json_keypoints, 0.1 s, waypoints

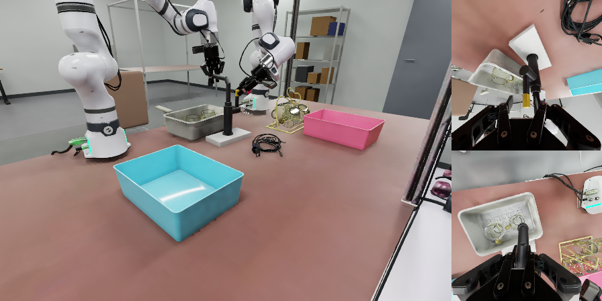R 72 26 275, 6 11 -99, 16 98 12, 27. L 207 57 226, -41 -64 -64, 84 -55 1, 54. Camera 990 -823 429, -64 65 -40, 71 70 1
{"right": {"points": [64.6, 12.9, 394.0, 68.2, 2.9, 272.1, 75.6, 49.3, 277.8]}, "left": {"points": [255.8, 134.0, 303.4, 237.4, 36.5, 226.5, 175.7, 76.8, 225.5]}}

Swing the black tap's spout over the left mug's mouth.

{"right": {"points": [70.3, -2.1, 393.5, 73.6, -10.1, 271.4, 80.9, 36.9, 278.0]}, "left": {"points": [254.9, 126.1, 299.0, 235.4, 26.6, 224.9, 173.7, 67.4, 223.4]}}
